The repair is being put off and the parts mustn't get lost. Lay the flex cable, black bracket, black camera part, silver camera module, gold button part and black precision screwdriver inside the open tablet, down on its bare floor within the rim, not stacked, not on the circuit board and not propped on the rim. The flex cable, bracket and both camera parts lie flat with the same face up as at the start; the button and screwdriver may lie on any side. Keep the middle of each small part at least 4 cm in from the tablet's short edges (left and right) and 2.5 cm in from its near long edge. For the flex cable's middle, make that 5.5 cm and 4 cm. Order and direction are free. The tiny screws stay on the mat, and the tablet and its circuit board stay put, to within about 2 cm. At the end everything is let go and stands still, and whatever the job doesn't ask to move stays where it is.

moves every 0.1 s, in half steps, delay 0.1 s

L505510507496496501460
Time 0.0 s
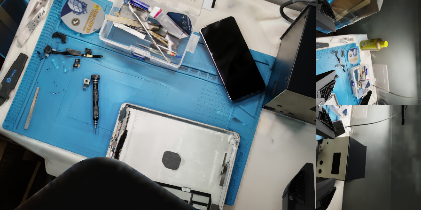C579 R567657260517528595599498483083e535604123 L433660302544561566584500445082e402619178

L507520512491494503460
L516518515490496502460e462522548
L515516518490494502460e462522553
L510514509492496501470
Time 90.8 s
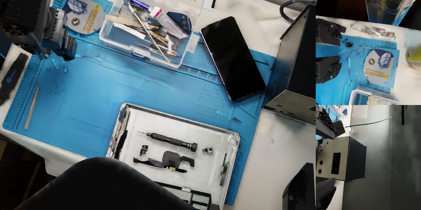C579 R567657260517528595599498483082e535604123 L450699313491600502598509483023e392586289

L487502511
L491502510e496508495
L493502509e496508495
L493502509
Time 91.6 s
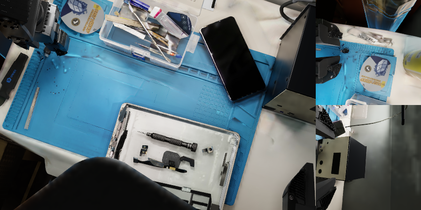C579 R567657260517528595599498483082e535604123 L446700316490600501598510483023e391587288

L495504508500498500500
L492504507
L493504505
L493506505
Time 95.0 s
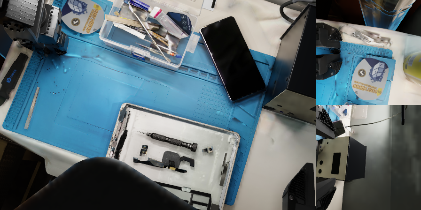C579 R567657260517528595599498483082e535604123 L445708319490599502598510484013e394590290

L502500499499500498508
hold
hold
hold
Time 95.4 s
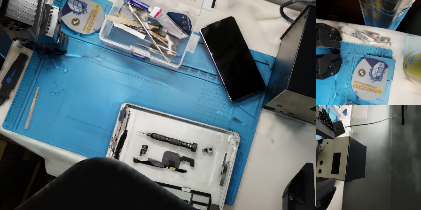C579 R567657260517528595599498483082e535604123 L445708319490599502598510484013e394590290

hold
L508484493500502500500
L515470488500504500500
L522472485499506498500
L524480485499506498500
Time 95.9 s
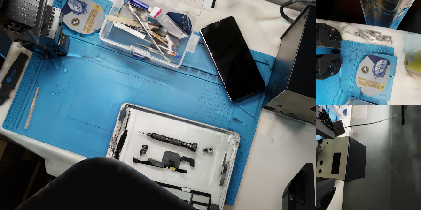C579 R567657260517528595599498483082e535604123 L447705317490599502598510482013e394589290

L523484483499506498500
L524484485499508498500
L524484485499508498500
L525484482499508498500
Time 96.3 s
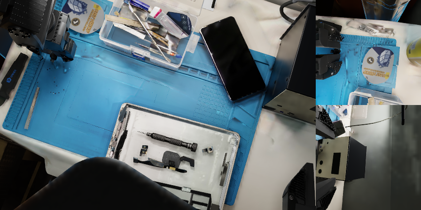C579 R567657260517528595599498483082e535604123 L451703314491600502597510477013e394589290

L522488485
L522490485499506498500
L523490483499506498500
L525490482500508500500e503510501
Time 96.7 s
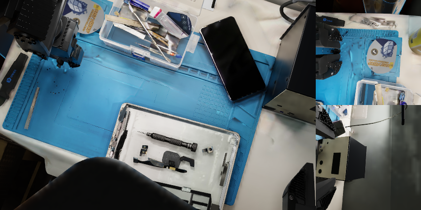C579 R567657260517528595599498483082e535604123 L454701310491600502596509473013e395588291

L527490481502508499500e504510500
L528494477499508498500
L524494478499508498500
L525492480499506498500
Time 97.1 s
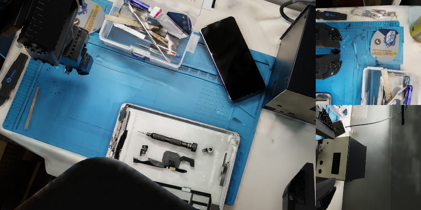C579 R567657260517528595599498483082e535604123 L459699307492600502594508468013e396590291

L525492480499506498500
L525492482499506498500
L525494480499508498500
L526496479499508498500
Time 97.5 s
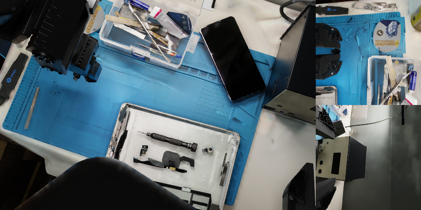C579 R567657260517528595599498483082e535604123 L464698303493600502593508463013e398590292

L525496480500508500500
L525494480500506500500
L526494479499506498500e510514503
L526494478499508498500e509514501
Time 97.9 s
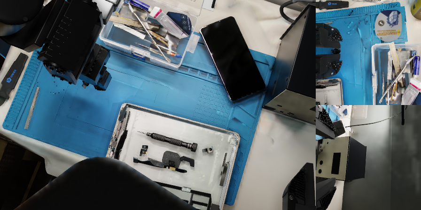C579 R567657260517528595599498483082e535604123 L468698299493600503591507459013e401591294

L524496478499508498500
L524496478499508498500
L525496480499506498500
L525496480499508498500
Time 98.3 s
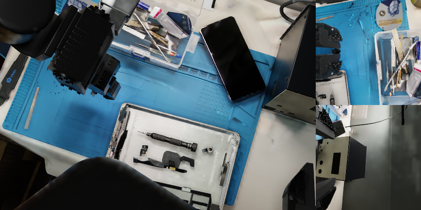C579 R567657260517528595599498483082e535604123 L473697295494600502589506454013e403593295

L525496480500508500500
L525496480500508500500
L526496478499506498500
L524496478499506498500
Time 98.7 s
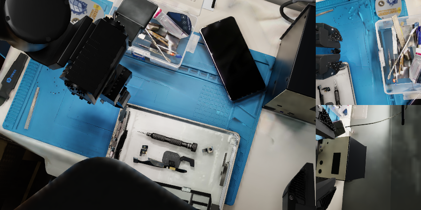C579 R567657260517528595599498483082e535604123 L477697292495600503586506450013e407594297

L524496478499508498500
L525498480499508498500
L525498480500506500500
L525498480500506500500
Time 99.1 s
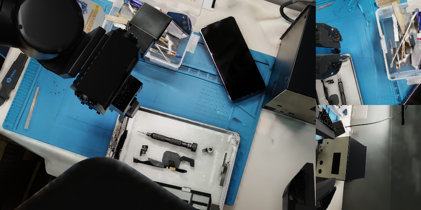C579 R567657260517528595599498483082e535604123 L482696288495600502584505446013e410595298

L526498478497508499500
L524498478497508499500
L525498480499506498500
L523498481500506500500
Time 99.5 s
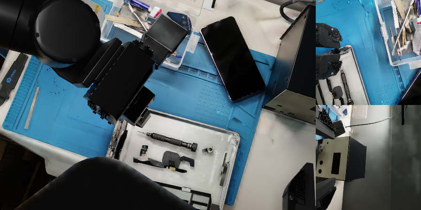C579 R567657260517528595599498483082e535604123 L487696284496600502581504441013e415596299

L522498479500508500500
L524498478499508498500
L525498480499506498500
L525498480499506498500
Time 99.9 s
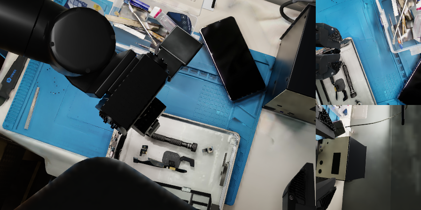C579 R567657260517528595599498483082e535604123 L491696280496600502578504437013e420598300

L525500480499506498500
L523500481500506500500
L523500483500506500500
L525500482499506498500
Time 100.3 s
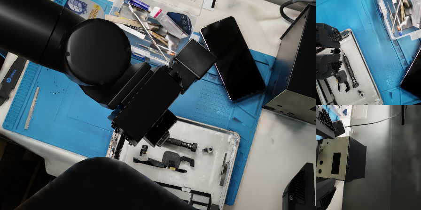C579 R567657260517528595599498483082e535604123 L496697276497600502575503434013e425599301

L523500483499506498500
L523500483500506500500e533494507
L523502483500506500500e536492506
L522502483500508500500
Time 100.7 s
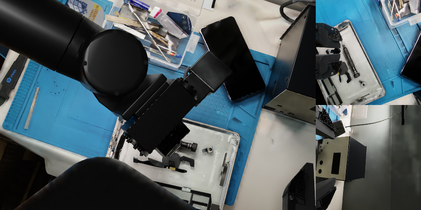C579 R567657260517528595599498483082e535604123 L500697271498600501571502430013e430600302

L522502483500508500500
L523502481499506498500
L521502482499506498500
L523502483500506500500
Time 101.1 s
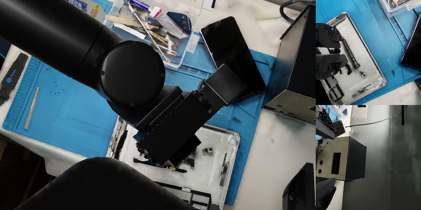C579 R567657260517528595599498483082e535604123 L505697268498600501568502426013e436600302

L520502486500506500500
L519502482500506500500
L521504482499506498500
L523504481499506498500e532498499
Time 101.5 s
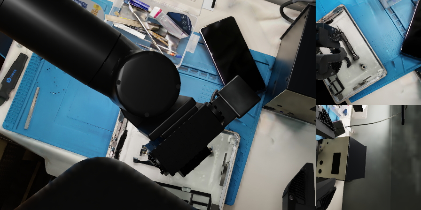C579 R567657260517528595599498483082e535604123 L509698264499600501564502423013e441601302

L523504483500506500500e532498499
L522504483500508500500
L522506483500506500500
L514504491
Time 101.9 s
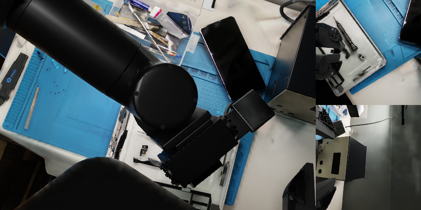C579 R567657260517528595599498483082e535604123 L513699261499600501560501420013e447602301

L514504491499504498500
L515506490
L516506486500506500500
L515506488
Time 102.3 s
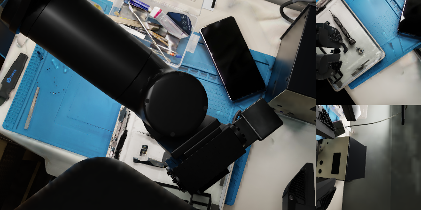C579 R567657260517528595599498483082e535604123 L516700258500600500558500419013e451603300

L514506491500504500500e510516492
L511506489e505518492
L511504489499504498500
L507500495
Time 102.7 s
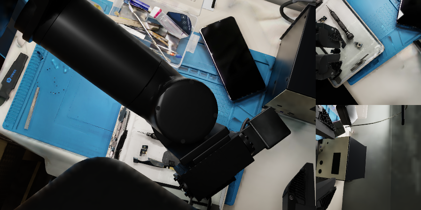C579 R567657260517528595599498483082e535604123 L519702256500600500556500417013e453605299

L506502498
L507504497
L509506495498502501500
L507506495
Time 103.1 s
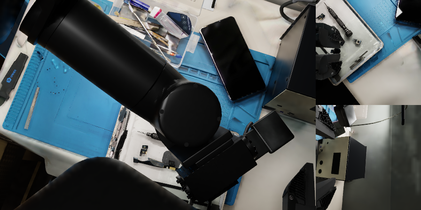C579 R567657260517528595599498483082e535604123 L520702255500600500554500416013e455606298

L504506494500502500500e499518492
L504506492e499522492
L506506493500502500500
L507506497
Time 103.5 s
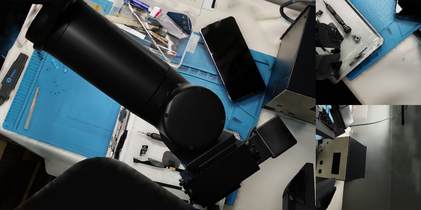C579 R567657260517528595599498483082e535604123 L521704254500600500553500415013e456609297

L506502498
L502504499
L502508499
L501510497e495518493
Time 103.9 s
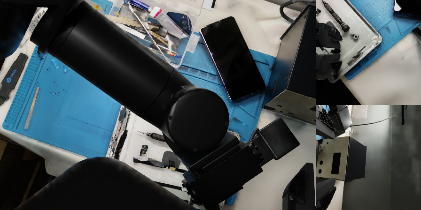C579 R567657260517528595599498483082e535604123 L522705254500600500553500415013e457609296

L501508497e493518494
L502504499497500499514
L501500504500500500508
L500500504500500500506
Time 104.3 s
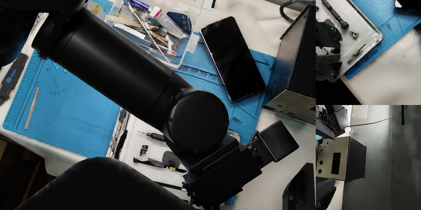C579 R567657260517528595599498483082e535604123 L522706253500600500552499415018e456612295

hold
hold
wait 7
L494480507
L487462511500498500500
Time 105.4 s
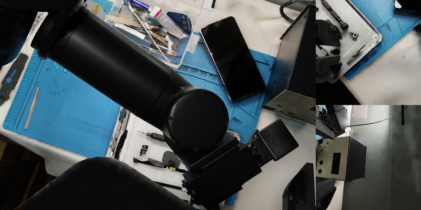C579 R567657260517528595599498483082e535604123 L522706253500600500552499415021e455611296

L483464513
L481478511500498500500
L477484513
L478484510500498500500
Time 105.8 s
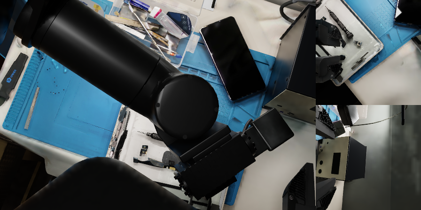C579 R567657260517528595599498483082e535604123 L518700256500600500553500415021e451608298

L479484512
L478484510500498500500
L477484513
L484488508500498500500
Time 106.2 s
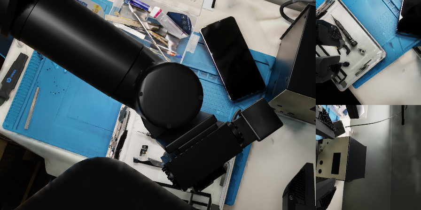C579 R567657260517528595599498483082e535604123 L514697259500600500554500416021e446606300

L484490508500498500539e486476509
L480490510498498501539e483472511
L474490516500498500530
L473492514500498500513
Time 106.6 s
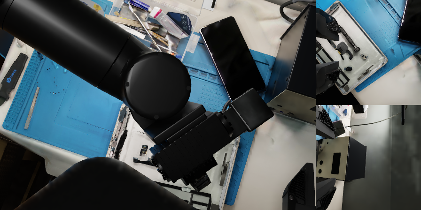C579 R567657260517528595599498483082e535604123 L510695262501600500556500417051e442602301

L474492512
L475492514500498500500
L475492514
L476492511e481478505
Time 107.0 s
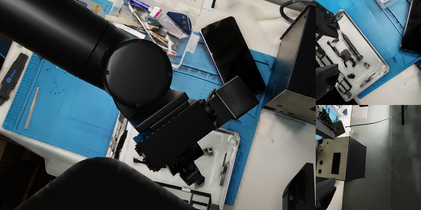C579 R567657260517528595599498483082e535604123 L506693265501600500557500418059e436600302

L476492511500498500500e481476505
L475492514
L473494514
L474494512498498501500
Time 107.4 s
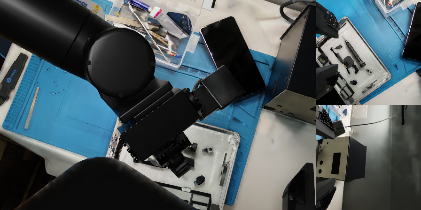C579 R567657260517528595599498483082e535604123 L501692269501600500559500419059e431596303

L474494512
L474492512
L474492512500498500500
L477494513
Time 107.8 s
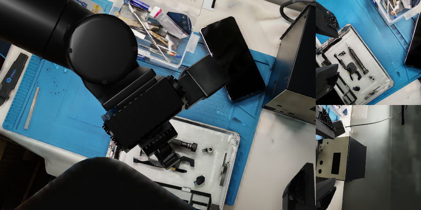C579 R567657260517528595599498483082e535604123 L496690272501600500560499420059e426594303

L476494511
L475494514500498500500
L475494514
L474494512
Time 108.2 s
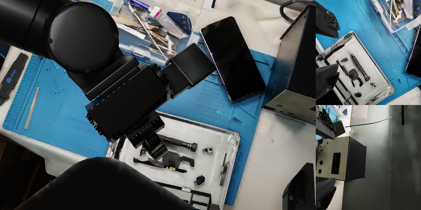C579 R567657260517528595599498483082e535604123 L491689275501600500561499421059e420592302

L474492512500498500500
L475492514
L475494514
L476494511501498502500
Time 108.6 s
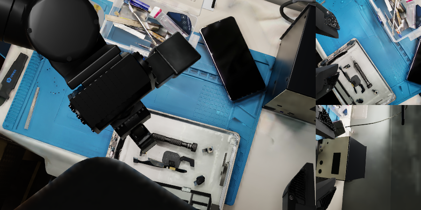C579 R567657260517528595599498483082e535604123 L487688278501600500562499422059e414590301

L476492511
L476490511498498501500
L476490511e470500488
L476492511e472502487
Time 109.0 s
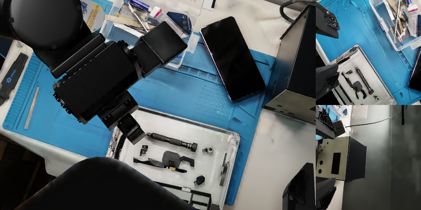C579 R567657260517528595599498483082e535604123 L482686281500600500563500423059e410588299

L480494510500498500500
L483494511
L485492510500498500500
L488494507
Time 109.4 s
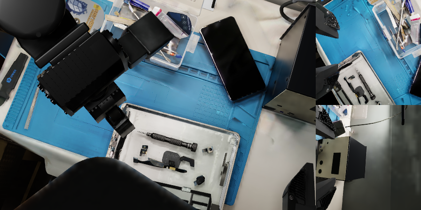C579 R567657260517528595599498483082e535604123 L478685284500600500564500423059e405587297

L489494504
L489494504
L493496503
L480484510500498500500
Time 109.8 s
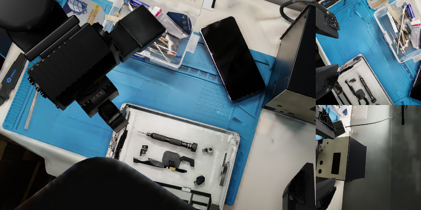C579 R567657260517528595599498483082e535604123 L475684285500600500565500424059e402586296

L466470517500496500500
L477476513
L494490502
L500498496
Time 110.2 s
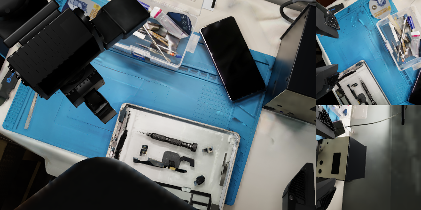C579 R567657260517528595599498483082e535604123 L471680288500600500566500425059e398584293

L500500496
L500500496
hold
L500500496
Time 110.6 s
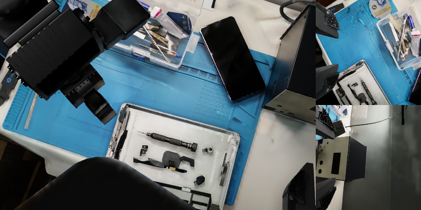C579 R567657260517528595599498483082e535604123 L471680288500600500566500425059e398584293

L500500496
hold
hold
hold
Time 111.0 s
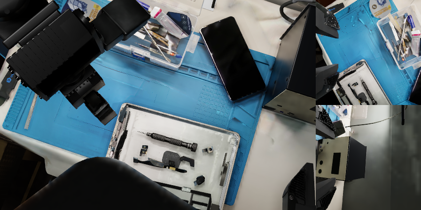C579 R567657260517528595599498483082e535604123 L471680288500600500566500425059e398584293

hold
hold
hold
hold
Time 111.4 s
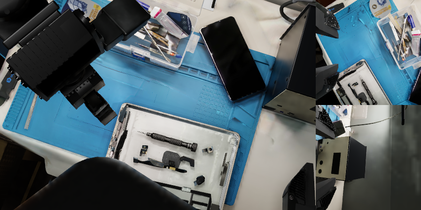C579 R567657260517528595599498483082e535604123 L471680288500600500566500425059e398584293

done
